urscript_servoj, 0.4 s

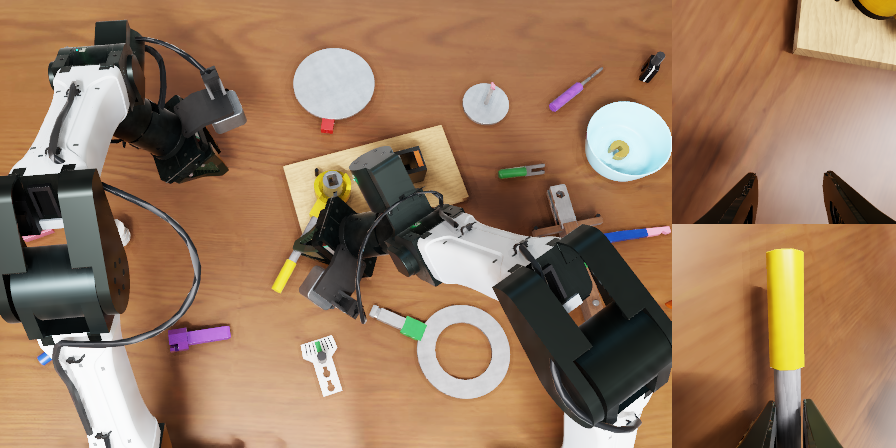R joints 36 115 58 4 -35 -114, 308 82 34, 7 75 -66, 30 62 73, 11. L joints 5 126 96 -63 32 69, 416 204 71, 3 -52 -86, -91 -37 20, 30. Camera 35 35 898, 33 1 -94, 1 -100 0
servoj([0.6322, 2.0097, 1.0108, 0.0678, -0.6113, -1.9882]) # right
rq_move(226) # right
servoj([0.0796, 2.1934, 1.6797, -1.1017, 0.5503, 1.2126]) # left
rq_move(172) # left

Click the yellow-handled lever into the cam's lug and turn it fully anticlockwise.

servoj([0.6338, 2.0154, 1.0140, 0.0701, -0.6394, -1.9995]) # right
rq_move(155) # right
rq_move(173) # left
